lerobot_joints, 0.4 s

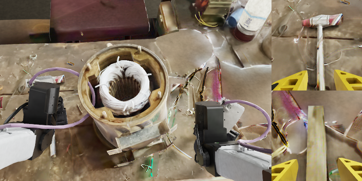R joints 5 86 28 9 32 31, 327 -291 41, 59 -48 -65, -62 -78 1, 52. L joints -13 95 38 11 -18 -15, 393 194 49, 72 16 -67, 19 -98 -3, 34. Camera 1 0 720, 55 -7 -83, -4 -100 6
{"right_j1.pos": 4.6, "right_j2.pos": 86.4, "right_j3.pos": 27.7, "right_j4.pos": 9.2, "right_j5.pos": 32.1, "right_j6.pos": 30.9, "right_grip.pos": 55, "left_j1.pos": -12.9, "left_j2.pos": 94.6, "left_j3.pos": 38.4, "left_j4.pos": 11.4, "left_j5.pos": -18.1, "left_j6.pos": -15.1, "left_grip.pos": 36}

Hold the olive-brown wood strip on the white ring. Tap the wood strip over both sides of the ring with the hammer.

{"right_j1.pos": 4.7, "right_j2.pos": 77.1, "right_j3.pos": 36.3, "right_j4.pos": -9.4, "right_j5.pos": 32.2, "right_j6.pos": 30.9, "right_grip.pos": 55, "left_j1.pos": -13.0, "left_j2.pos": 87.0, "left_j3.pos": 46.2, "left_j4.pos": -6.9, "left_j5.pos": -17.6, "left_j6.pos": -15.2, "left_grip.pos": 36}
